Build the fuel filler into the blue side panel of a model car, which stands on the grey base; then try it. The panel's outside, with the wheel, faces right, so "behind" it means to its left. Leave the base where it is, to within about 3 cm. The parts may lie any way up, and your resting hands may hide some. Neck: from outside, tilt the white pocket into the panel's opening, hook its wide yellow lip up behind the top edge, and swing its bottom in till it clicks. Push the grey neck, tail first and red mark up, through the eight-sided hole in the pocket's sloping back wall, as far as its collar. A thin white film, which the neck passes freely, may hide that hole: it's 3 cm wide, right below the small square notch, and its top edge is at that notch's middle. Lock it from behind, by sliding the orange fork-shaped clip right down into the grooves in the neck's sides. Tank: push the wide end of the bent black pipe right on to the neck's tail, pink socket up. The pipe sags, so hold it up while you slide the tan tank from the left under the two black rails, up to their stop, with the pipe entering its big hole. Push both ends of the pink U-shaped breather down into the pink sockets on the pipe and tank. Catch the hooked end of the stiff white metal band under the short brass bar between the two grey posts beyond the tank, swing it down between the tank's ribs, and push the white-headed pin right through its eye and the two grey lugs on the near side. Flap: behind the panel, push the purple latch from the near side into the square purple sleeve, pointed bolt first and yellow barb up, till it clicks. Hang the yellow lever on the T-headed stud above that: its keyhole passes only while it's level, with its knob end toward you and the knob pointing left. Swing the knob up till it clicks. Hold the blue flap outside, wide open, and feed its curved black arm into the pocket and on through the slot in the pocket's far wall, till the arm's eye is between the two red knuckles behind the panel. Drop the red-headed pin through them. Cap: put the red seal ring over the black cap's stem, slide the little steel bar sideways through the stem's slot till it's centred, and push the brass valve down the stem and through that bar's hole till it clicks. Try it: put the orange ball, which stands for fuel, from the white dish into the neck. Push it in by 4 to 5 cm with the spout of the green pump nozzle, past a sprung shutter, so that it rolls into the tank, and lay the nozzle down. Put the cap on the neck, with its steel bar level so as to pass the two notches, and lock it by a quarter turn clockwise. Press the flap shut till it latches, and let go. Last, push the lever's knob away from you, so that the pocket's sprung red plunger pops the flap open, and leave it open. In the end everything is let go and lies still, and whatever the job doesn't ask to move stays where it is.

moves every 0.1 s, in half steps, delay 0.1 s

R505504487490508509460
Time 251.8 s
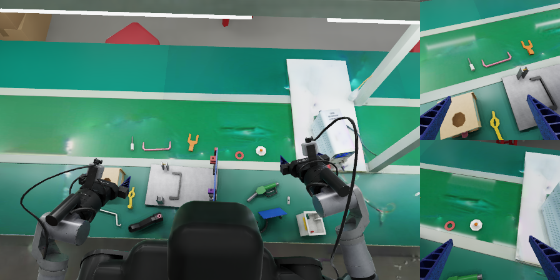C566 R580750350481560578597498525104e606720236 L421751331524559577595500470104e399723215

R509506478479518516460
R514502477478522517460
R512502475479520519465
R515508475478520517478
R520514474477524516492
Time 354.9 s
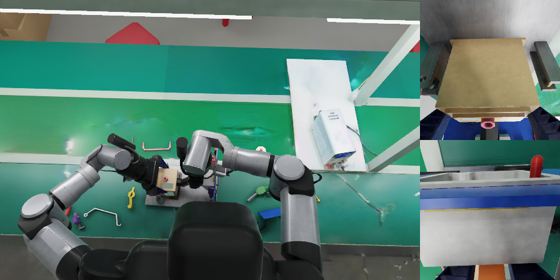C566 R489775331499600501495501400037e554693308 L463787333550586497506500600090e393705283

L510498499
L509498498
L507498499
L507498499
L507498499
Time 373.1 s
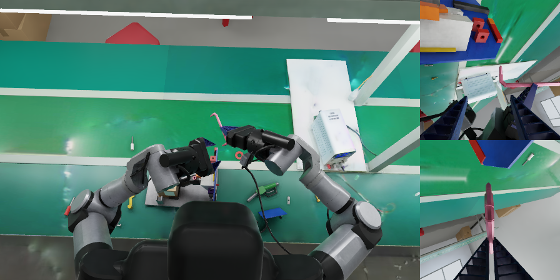C566 R511743373439562550422463449008e598705283 L508740344553574542468471590059e417722289

R451526545496480484493 L446516482492502497500
R462520529498486489493 L458512490494502497500
R460516510496484487493 L457510488496500498500
R442524490495474480493 L444514478494502497500
R458510495498484489493 L461510487
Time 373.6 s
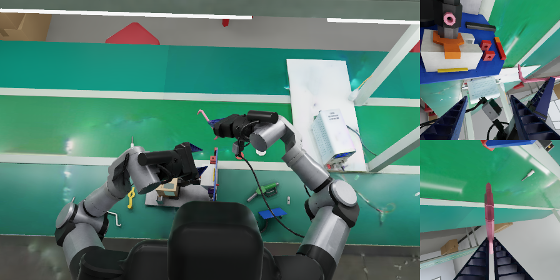C566 R498749378440571536428472436008e584703296 L496744339556574536470477593059e408724281

R464510487498484489493e462500518 L461508487
R452520474498474483493e448496523 L451508477499502499500
R456506481499482490493 L461510484
R465510480499484487493 L461508484497502500500e482504465
R455516468498474480493 L449506474e471502451
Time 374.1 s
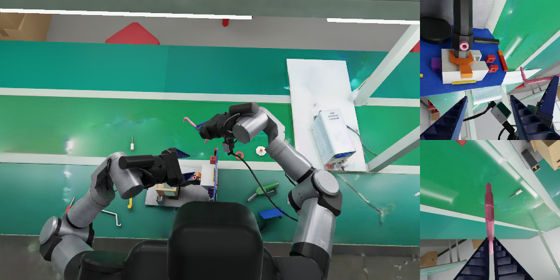C566 R489752374444579526437479426008e572701302 L487745335558574534472479594059e399723271

R446512462498468477493 L435510470497502500500
R456512464500470479493 L439508466499504501500
R462512462501470477493 L439506466500504503500
R464512460501470477493 L442504461501506501500
R467508455501472477493 L442504461501504501500
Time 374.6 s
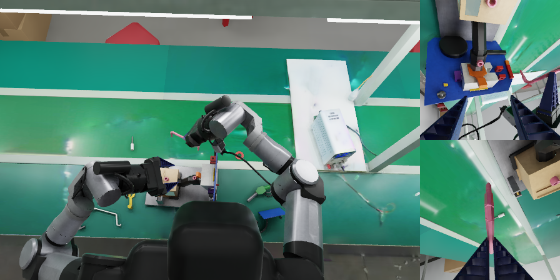C566 R477755363455589511458490410008e559695307 L471747325559574531476480595059e391721257

R471508448501472477493 L444504459500504503500
R477506440502472479493 L449502462501506504500
R480504434502474479493 L455500463501506504500
R485502446502480485493 L467500470
R488500446502482487493 L469500472501504504500
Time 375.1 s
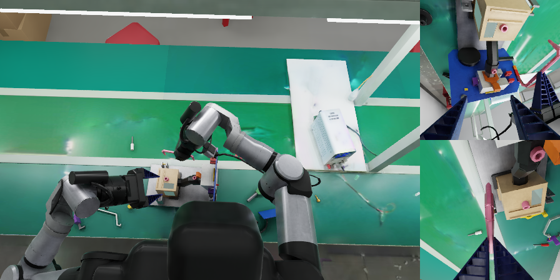C566 R471757348470595503477496403008e550692308 L460747316559575529481478596059e386716243

R494504443502484485493 L470498470503506506500
R490502444502484487493 L473500473501504504500
R492500456502486490493 L480500478501504504500
R500510470502490493493 L481500479
R504516478502492496493 L484498479501504501500
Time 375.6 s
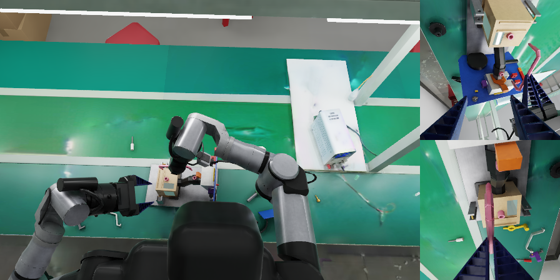C566 R469758337479598501489499401008e547691308 L454746310558576528486476596059e385714235

R505518482500496494493 L485498484500504503500
R505514487 L488500487
R503512489500496497493 L489500488501502501500
R505512490 L491500490
R503510492501496499493 L492500491500502503500
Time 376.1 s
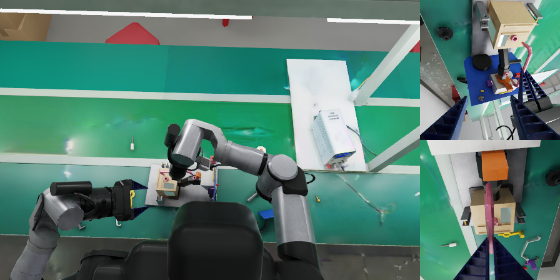C566 R470761333482598501491499400008e548692308 L452745306558577527488475596059e385713231

R503508492 L493500493
R502508493500498497493 L493500493
R502508493 L492502491501502501500
R502506496 L496502493
R503502497
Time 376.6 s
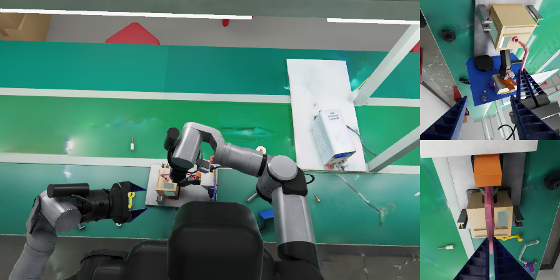C566 R471763332483598501493500400008e548693308 L450745305558577527490474596059e385713229

hold
hold
hold
R503508500
R504512499500498500493
R504512499
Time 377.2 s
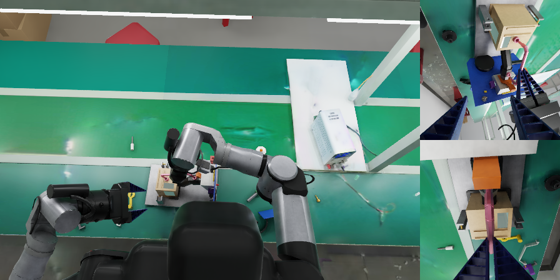C566 R471764332483599501493500400008e548693307 L450745304558577526490475596059e385713229

R503510500
R503510500
R506510500
R507510499
R506510497
